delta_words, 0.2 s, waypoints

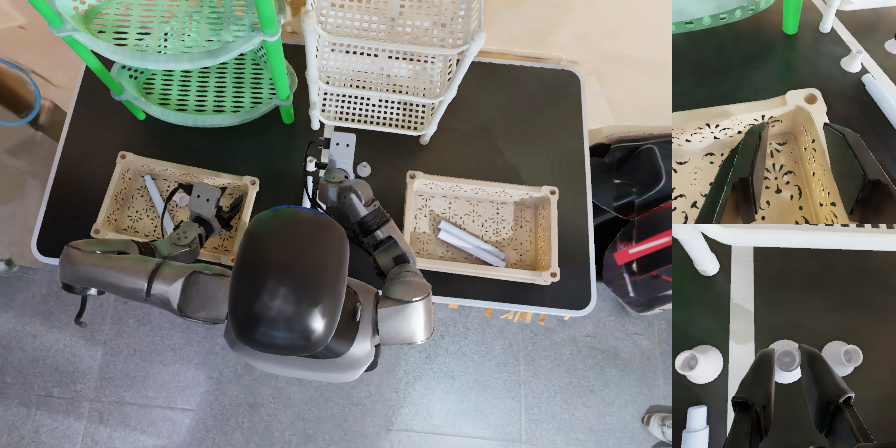R 27 875 364, 9 72 69, 99 -1 -12, 17. L -206 839 272, 38 50 78, 91 -5 -41, 37. Camera 920, 2 97 24, 100 -2 0

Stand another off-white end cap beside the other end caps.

R left 9 up 8 away 3 tipaway 1 ccw 1 close 17 L left 55 down 2 tipnear 10 ccw 35 tipright 1 open 6
